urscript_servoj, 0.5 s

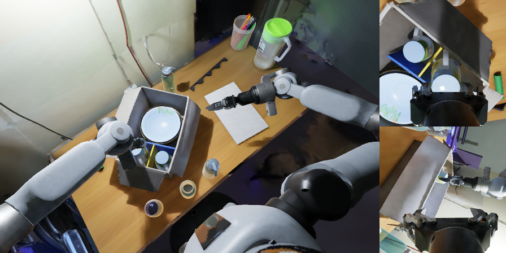R joints -153 14 96 112 -61 40 33, 379 -264 293, 46 84 -28, -19 40 89, 102. L joints -43 -64 95 -101 13 -24 53, 472 41 160, 17 -7 -98, 24 97 -3, 69. Camera 147 11 963, 30 -25 -92, -63 -77 0
servoj([-2.6649, 0.2376, 1.6685, 1.9530, -1.0571, 0.6978, 0.5791]) # right
rq_move(0) # right
servoj([-0.7431, -1.1144, 1.6513, -1.7708, 0.2182, -0.4226, 0.9240]) # left
rq_move(83) # left

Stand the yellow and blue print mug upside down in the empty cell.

servoj([-0.6585, -1.1355, 1.6781, -1.7411, 0.2963, -0.3753, 0.8771]) # left
rq_move(186) # left
